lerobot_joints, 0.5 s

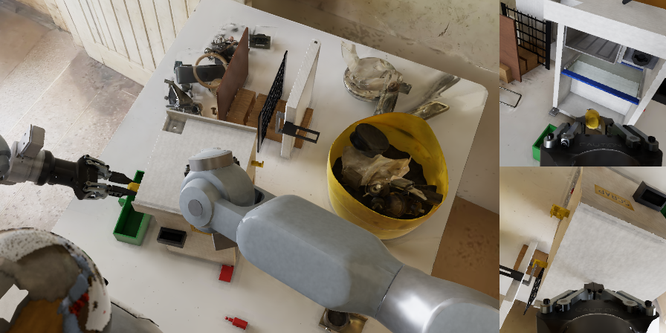R joints -113 -55 104 126 -25 27 -50, 410 52 273, 46 38 -80, -64 77 0, 0. L joints -63 23 105 -126 -57 28 39, 341 208 140, 42 -71 -57, -79 -59 15, 23. Camera 43 -229 1156, 40 22 -89, 47 -88 0
{"right_j1.pos": -113.2, "right_j2.pos": -54.7, "right_j3.pos": 104.0, "right_j4.pos": 125.5, "right_j5.pos": -25.5, "right_j6.pos": 26.9, "right_j7.pos": -50.2, "right_grip.pos": 0, "left_j1.pos": -62.9, "left_j2.pos": 23.0, "left_j3.pos": 105.0, "left_j4.pos": -126.2, "left_j5.pos": -56.8, "left_j6.pos": 27.5, "left_j7.pos": 39.2, "left_grip.pos": 23}

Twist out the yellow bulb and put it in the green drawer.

{"right_j1.pos": -113.6, "right_j2.pos": -55.0, "right_j3.pos": 103.3, "right_j4.pos": 125.6, "right_j5.pos": -25.0, "right_j6.pos": 27.3, "right_j7.pos": -50.5, "right_grip.pos": 0, "left_j1.pos": -54.5, "left_j2.pos": 18.7, "left_j3.pos": 99.7, "left_j4.pos": -136.8, "left_j5.pos": -48.7, "left_j6.pos": 35.2, "left_j7.pos": 19.3, "left_grip.pos": 0}
